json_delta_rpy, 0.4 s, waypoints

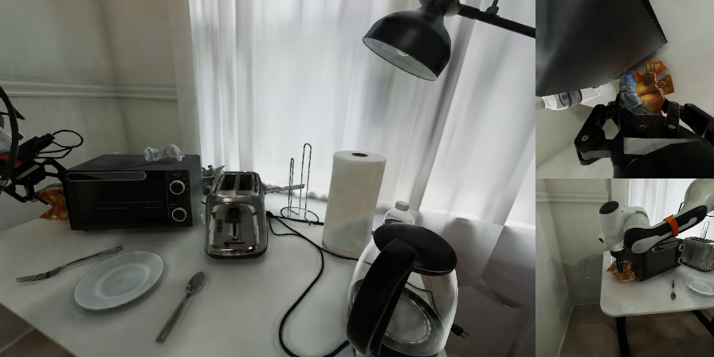R 544 593 104, 45 -18 -87, -88 6 -47, 72. Camera 152 -275 416, 89 31 -34, 34 -94 2

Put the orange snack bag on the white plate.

{"arm": {"position": {"x": 0.2, "y": 2.0, "z": 11.2}, "rotation": {"roll": 0.4, "pitch": 0.1, "yaw": 0.4}}}
